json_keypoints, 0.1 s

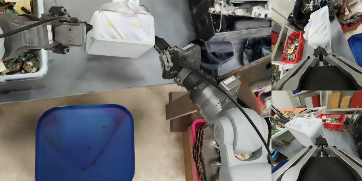R 566 -181 140, 79 50 -37, 49 -86 -12, 0. L 574 -31 156, 38 -61 -69, -90 -7 -43, 0. Camera 293 1 849, 19 -19 -96, -2 -98 19
{"right": {"points": [471.4, -240.7, 183.6, 560.9, -172.4, 140.9, 570.7, -189.6, 138.4]}, "left": {"points": [528.6, 42.3, 238.9, 565.5, -31.6, 151.2, 583.5, -30.1, 159.9]}}

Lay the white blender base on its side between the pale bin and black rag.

{"right": {"points": [461.6, -224.5, 190.7, 548.4, -150.1, 152.8, 559.2, -166.8, 150.0]}, "left": {"points": [512.2, 22.6, 245.4, 547.2, -57.6, 162.7, 565.0, -56.6, 171.7]}}
